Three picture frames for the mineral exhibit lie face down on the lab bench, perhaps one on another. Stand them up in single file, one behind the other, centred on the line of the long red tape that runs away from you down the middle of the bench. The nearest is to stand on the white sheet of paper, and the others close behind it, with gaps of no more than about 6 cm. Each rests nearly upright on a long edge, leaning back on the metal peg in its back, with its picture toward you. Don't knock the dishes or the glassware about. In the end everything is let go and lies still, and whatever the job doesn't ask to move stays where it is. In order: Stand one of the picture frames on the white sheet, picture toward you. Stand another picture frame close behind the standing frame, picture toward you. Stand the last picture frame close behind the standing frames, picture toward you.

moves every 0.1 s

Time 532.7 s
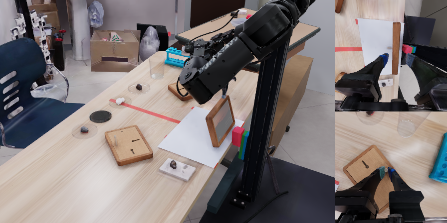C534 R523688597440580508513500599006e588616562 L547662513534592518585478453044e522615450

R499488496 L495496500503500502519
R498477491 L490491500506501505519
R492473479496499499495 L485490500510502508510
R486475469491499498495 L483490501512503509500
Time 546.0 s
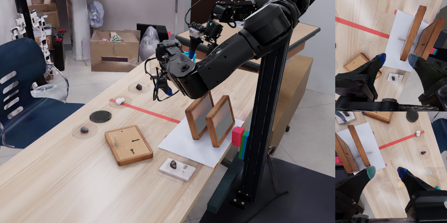C534 R529650555455584469437495577055e607603574 L514661512521592532597485480056e518607444

L477503487503488503500
L474504486506485503500
L477504484502488503500
L477504485502488502500e502493486
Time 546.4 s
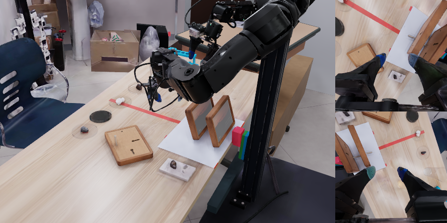C534 R529650555455584469437495577055e607603574 L505662508511591541599490495056e520606437

L472505486505485503500e504493485
L474507482502487503500
L476507483502488503500
L471505483505486504500
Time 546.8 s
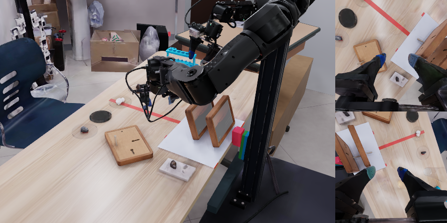C534 R529650555455584469437495577055e607603574 L496664503500588547599493512056e522604433

L474505482503487503500
L474506482502487503500
L470506483504486504500
L474506483503488503500
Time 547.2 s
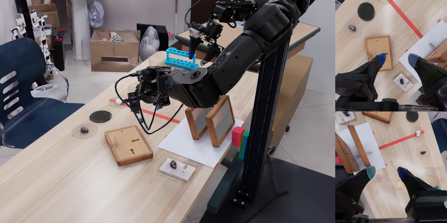C534 R529650555455584469437495577055e607603574 L486666497488585551596497529056e523604430

L473506480503487503500
L469506480504485504500
L472507480502487503500
L474507482502489503500
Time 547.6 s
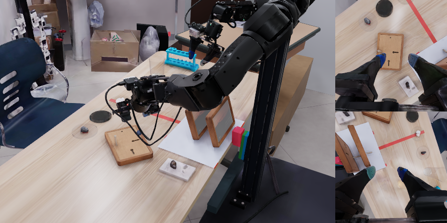C534 R529650555455584469437495577055e607603574 L475668490475582552589499545056e525604429

L476506485503489503500
L479506487503490503500
L483505491502492502500
L487504493501494501500
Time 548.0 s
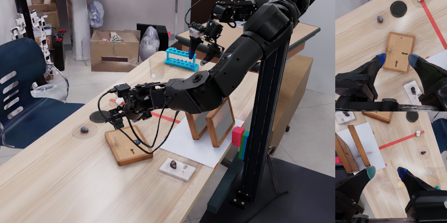C534 R529650555455584469437495577055e607603574 L468671485466579551584500555056e525606430

L489504495501496501500
L490503497502496501500
L491503497501496501500
L492503497501497501500
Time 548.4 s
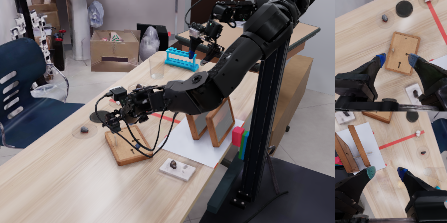C534 R529650555455584469437495577055e607603574 L465673484463578550581501559056e525607431

L492503498501498501500
L492503497501497501500
L493502498501497501500
L495500499
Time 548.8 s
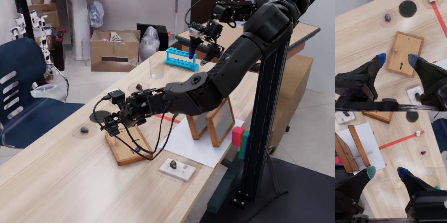C534 R529650555455584469437495577055e607603574 L464674483461578549579501561056e524608432

L497499500
L497498501
L497498501
L497498501
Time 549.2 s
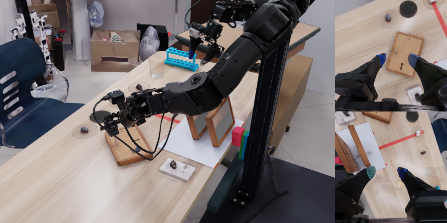C534 R529650555455584469437495577055e607603574 L463674483461578549579501562056e524608433

L498499500
hold
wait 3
L497510505500501501500
L495520510
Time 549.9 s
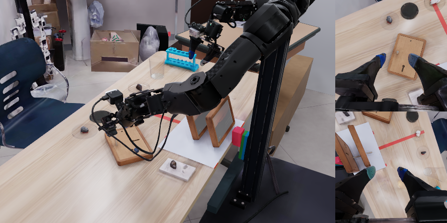C534 R529650555455584469437495577055e607603574 L461676484459576550579502561056e524609435

L499517508
L499516502499500499494
L496515501500500500494
L498516502
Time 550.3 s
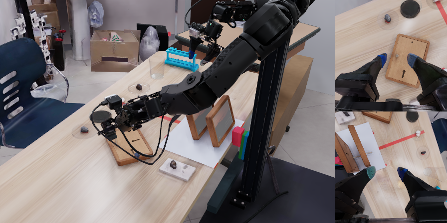C534 R529650555455584469437495577055e607603574 L460682487459576551579501561051e523612442

L500514502
L499511499
L499510500
L500507500
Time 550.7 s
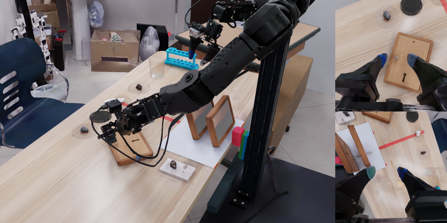C534 R529650555455584469437495577055e607603574 L460685488459576551579501561051e522614448

L500506500499501499494
L499507500499501499494
L499508500
L500506498
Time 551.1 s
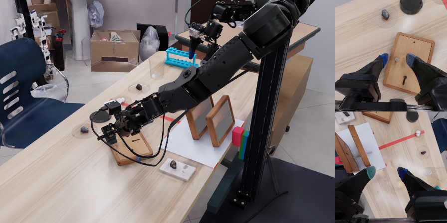C534 R529650555455584469437495577055e607603574 L459688489460576552579500561045e521614453

L500503497498500500460
L500501498499500500460
L500501499499500500471
L501501499499500500491
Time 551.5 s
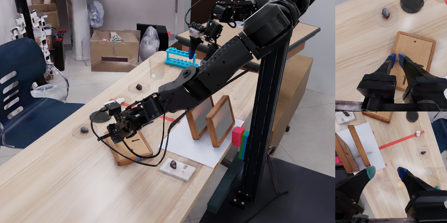C534 R529650555455584469437495577055e607603574 L459688489460576551579500561007e521614454

L501501499499500500495
L501501499500500500495
L501501498500500500495
hold
L501501498
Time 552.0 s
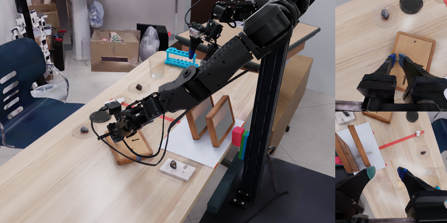C534 R529650555455584469437495577055e607603574 L459688489460576551580501561006e521614454

L501501498
hold
hold
hold
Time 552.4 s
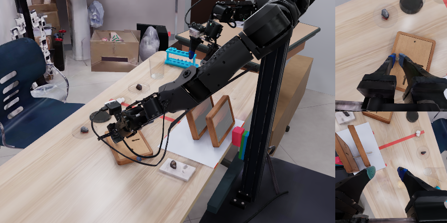C534 R529650555455584469436495577055e607603574 L459688489460576551579500561006e522614452

R500498498502498502507 L501489503
R500496495505495505507 L503478506
R501497492506493507500 L509473518501503496495
R503500491507492507500 L513472533504504493495
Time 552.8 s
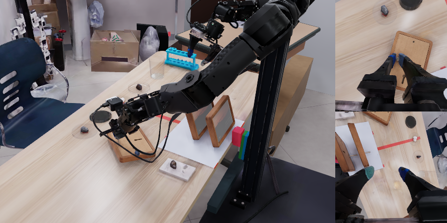C534 R529648554451582472432483571062e609602574 L463684489465581547580499561006e522612444

R504501492507493507500e507492503 L512471538505504494496
R503500491506492508500e507490503 L512473538505505492496
R504501492508491508500 L513477534504505490496
R502499493506493507500 L510481530503504491496
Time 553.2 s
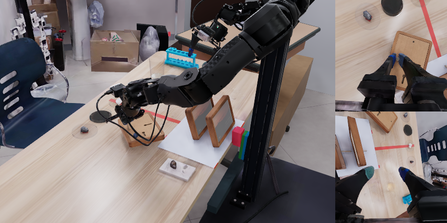C534 R529647552443579475427467560062e612599575 L470678500480585549582487556006e521611446

R504501491506492506500 L515481536505505490496
R504501491507491507500 L517481537505505489496
R504501492505493506500 L513484531504504491496
R504501493506493506500 L514485531504504491496
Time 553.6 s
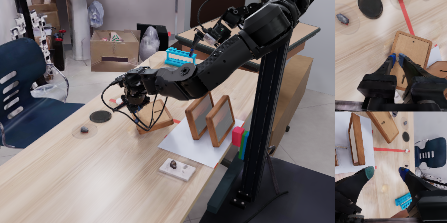C534 R530647549438575477426453548062e614598575 L478674511497586551582473550006e519611452

R504501492507491507500e504491502 L517485531503504489496
R504501492505492506500e503492503 L515485530504504490496
R503499494506493507500 L516485531504504490496
R501497494507492508500 L518486530503503488496
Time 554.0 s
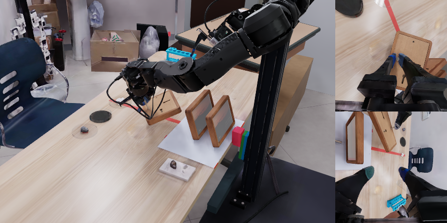C534 R530646547433570477427441533062e615596575 L486672520513585551579460546006e518610460

R503499492506492506500 L518486530503503490496e503502526
R504501493505493505500 L517485530504503491496e505502525
R503501494505493505500 L518486527504502490496
R503501494504494504500 L516489523503503491496
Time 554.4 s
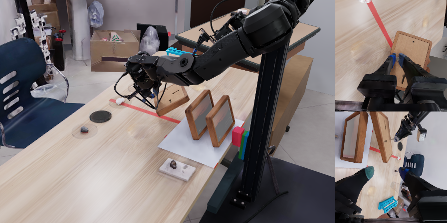C534 R531646545429567476429432520062e616595575 L494669528527582550575449542006e520611468

R502501495503496503500 L511488521503502494496
R502501495502497502500 L508489517503501495496
R501502496501497502500 L508490515503501496496
R500502496501497502500 L506490514503500497496
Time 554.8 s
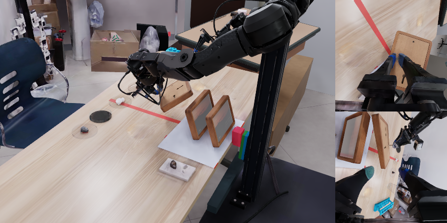C534 R531645543428565475431429514062e617595575 L498668532533580550573445541006e520610473

R500503497 L506490513503500497496
R500503498501499501500 L505490513503501497496
R499503498 L505491513503501497496
R500504497501498501500 L505490513504500497496
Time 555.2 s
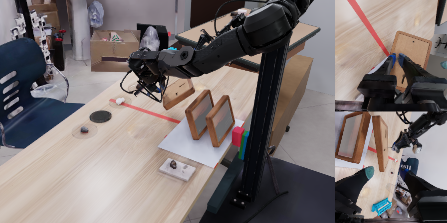C534 R530645543427564475432427510062e617595575 L500668534536579549571442540006e520609475

R500504497 L504491512503500497496
R500504498 L502492509503500498496e503499508
R500503499 L501492509503500499496
R501503500 L501492509504500499496
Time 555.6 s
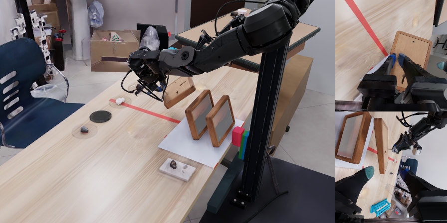C534 R530646542427563474433426509062e616595575 L501667535538578550570441540006e521609477

R501502500 L502493508503501499496
R501502500 L501493507
R500502500 L499493506
L500494506
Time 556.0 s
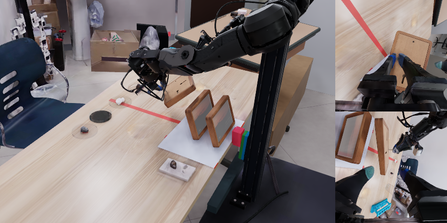C534 R530646542427564474433427510062e616596575 L501666536538578550570440539006e521609478

L501496504
L500498502
hold
hold
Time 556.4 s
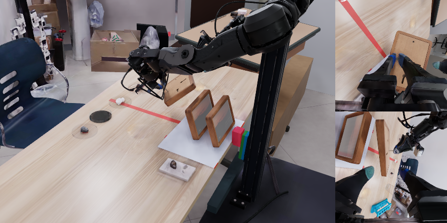C534 R530646542427564474433427510062e616596575 L501665537538577551570440539006e521608478

hold
hold
R497506496499501504500
R494512493499503509500
R491523488498503506490
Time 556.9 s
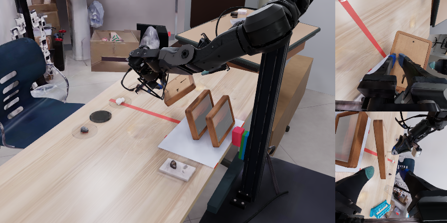C534 R528649540422557475439422512060e615599574 L501665537539577551570439539006e521608478

R487528485499502503490
R487522489499501502495
R488516493499500501489
R486514496500500500490
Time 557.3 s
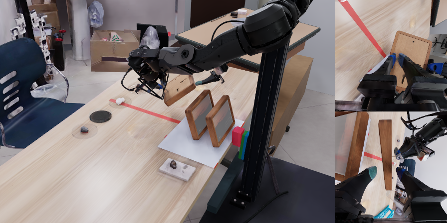C534 R523658536421555475440421514046e610607571 L501665537539577551570439539006e521608478

R490508496500500500460
R495501500501500501460
R499499502501500500471
R500500503501500500479
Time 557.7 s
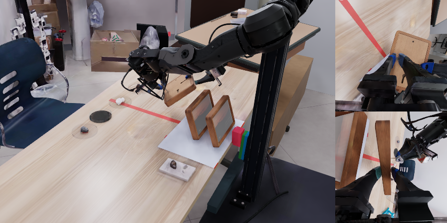C534 R521659535420554475441420514022e608609569 L501666537539577551570439539006e521608478

R500500502501500500479
R500500502501501500479
L500500500500500501518
L500500500500500501518
L500502498500500500512
R498496498 L500505496
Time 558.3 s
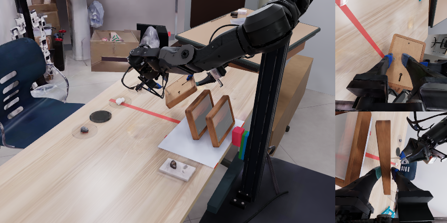C534 R523661535421557476439422513022e609609569 L501664538539576552570439537022e521608478

R497496499 L500504496
R497496499 L500502497
R498496500 L501502498
R498497500 L495494496499500500534
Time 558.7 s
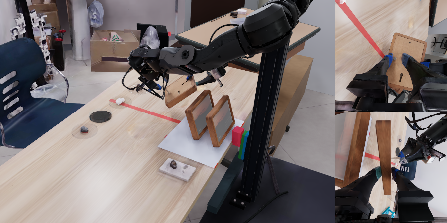C534 R522660535421556476440421513022e608609569 L501665538539576552570439537029e521608478

R499498499 L490485495499500500534
R497501499499501496490 L484474495500500501520
R495503498499502493490 L481467495
R494502498500502495490e495508495 L485475496
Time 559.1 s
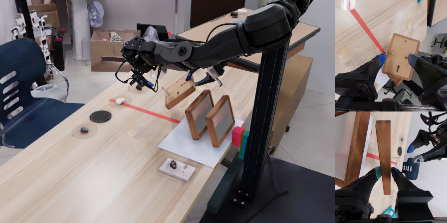C534 R521661535424560477436425515022e607610569 L496656535539577551570440538056e518605476

R493502497500504491490e491510493 L480482495502496505500
R495505496499506484490 L473486492503493508500
R496503492498505482490 L467486488504490510539
R493498493499506484490 L467486488503490510539
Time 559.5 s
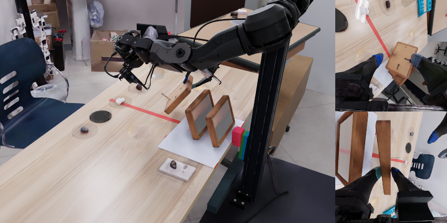C534 R520663534437576482422441523022e601614566 L484650532524578557572446543080e516604471

R495497497500503491490 L481492493502495506525
R497499497499502491490e483497502 L482490493501495503506
R500503498500504486490e478495502 L476485490502492503500
R499502498501502489490 L477486490502492503500
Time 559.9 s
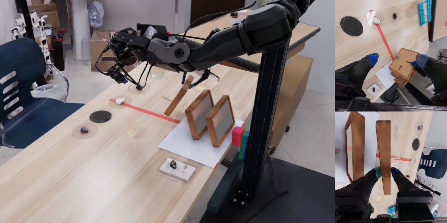C534 R519663532448584484416454530022e594614566 L476646528515578561571448548094e514603468

R499501497500503488490 L482489490501494501500
R502503497500505483490 L486488492501496499500
R500501496499505482490e470491498 L491490496501497499500
R499500496499505483490e468487499 L497496499
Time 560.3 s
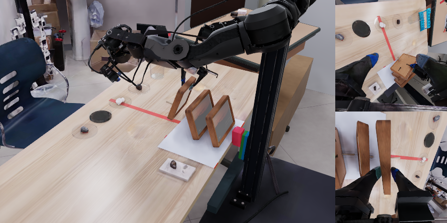C534 R520663529468593483411476538022e585613564 L471642525511577562568448552094e513600467

R499502500501506483490
R501504499500506482490
R502506496499505481490
R502508496499505481490e473489490
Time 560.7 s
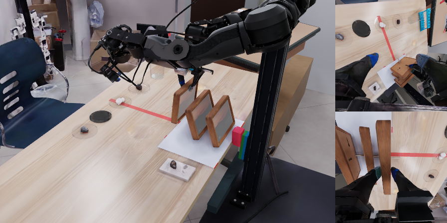C534 R521664527491598483412500547022e575611560 L471642525511577562568448552094e513600467

R502509499500503488490e482490494
R501509504502501495490
R502510503502500497490
R501509499
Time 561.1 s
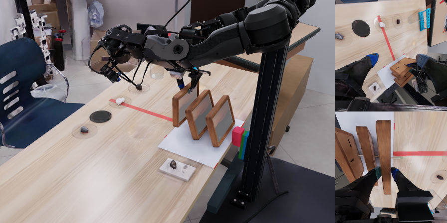C534 R521667527498599484414506550022e571609559 L471642525512577562568448552094e513600467

R503510498500499497490
R504509499500499497490
R504507500
R503504500
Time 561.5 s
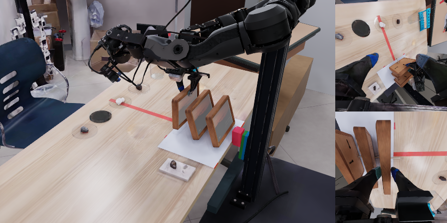C534 R521669527499599484414508551022e570610558 L471642525512577562568448552094e513600467

R503503500
R503503500
R503502500
R502502500
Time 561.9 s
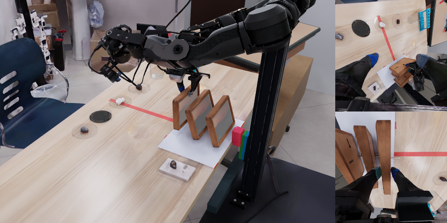C534 R521669527500599484414508550022e570610558 L471642525512577562568448552094e513600467

hold
hold
hold
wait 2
R500502498
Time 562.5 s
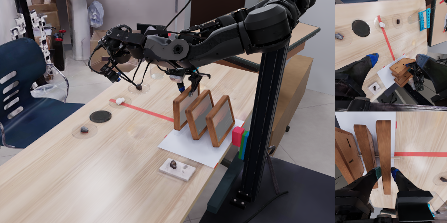C534 R521670527500599484414508550022e570610557 L471642525512577562568448552094e513600467

R499504498
R498504497
R499504497
R500505498
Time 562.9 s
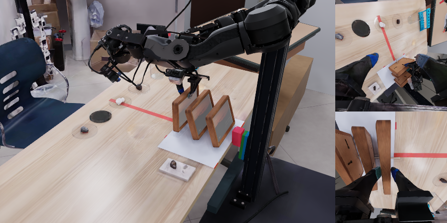C534 R521671526500599484413508549022e570610556 L471642525512577562568448552094e513600467

R500506499
R501506499
R502506498
R503506497
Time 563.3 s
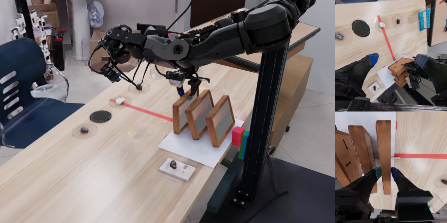C534 R521673526500599484413508549022e570611556 L471642525512577562568448552094e513600467

R503507497
R500500500
R500500500
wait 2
R500501500500500500514
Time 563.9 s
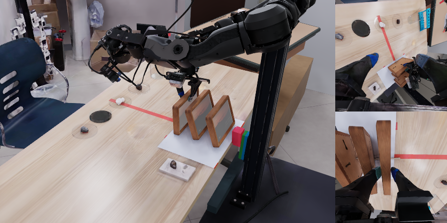C534 R521674525500599484413508549023e570611556 L471642525512577562568448552094e513600467

R500501500500500500506
hold
hold
hold
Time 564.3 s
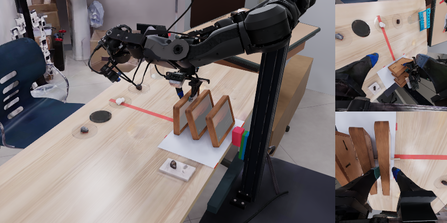C534 R521674525499599484413508549028e570611555 L471642525512577562568448552094e513600467

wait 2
R497500503500500500509
R493500505500500500509
R489500506500500500508
R486499507
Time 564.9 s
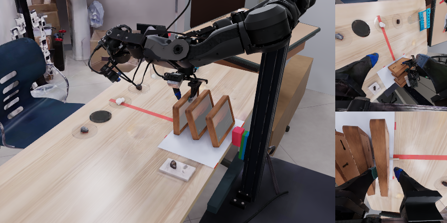C534 R519675526501599483413509549038e568611554 L471642525512577562568448552094e513600467

R487499507501500501505
R489499507
R492492505
R494485504
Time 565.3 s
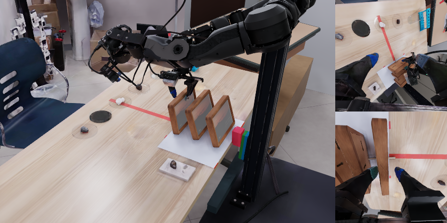C534 R516674528501599484413509549042e566609554 L471642525512577562568448552094e513600467

R493472503
R491462503
R496461507498500503540
R504466510497500504540
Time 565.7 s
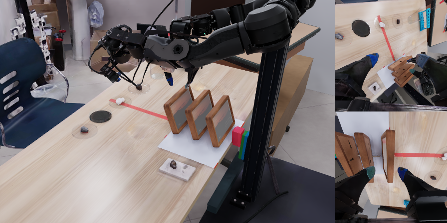C534 R515661530500598481413509549066e566605558 L471642525512577562568448552094e513600467

R513474516495500504538
R515477516493500506519e525485531
R512485514495500505507e519485524
R508491509499499502500
